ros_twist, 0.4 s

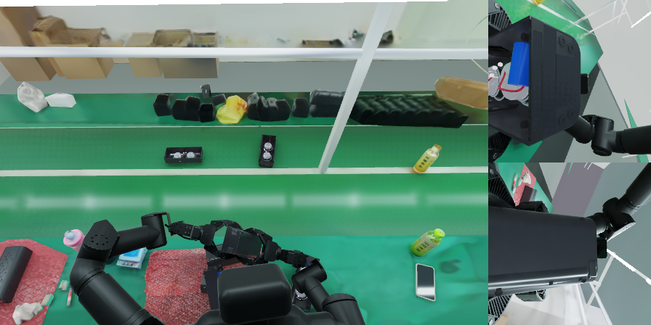R 352 23 259, 20 95 25, 88 -28 38, 91. L 339 9 277, -22 -95 -23, -87 30 -39, 93. Camera -59 16 1244, 63 -4 -77, -7 -100 -1

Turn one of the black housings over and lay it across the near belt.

right_twist: {linear: {x: -0.001, y: 0.001, z: 0.001}, angular: {x: 0.00, y: 0.00, z: 0.00}}
right_gripper: {position: 0.108}
left_twist: {linear: {x: -0.001, y: -0.001, z: 0.002}, angular: {x: 0.00, y: 0.00, z: 0.00}}
left_gripper: {position: 0.052}
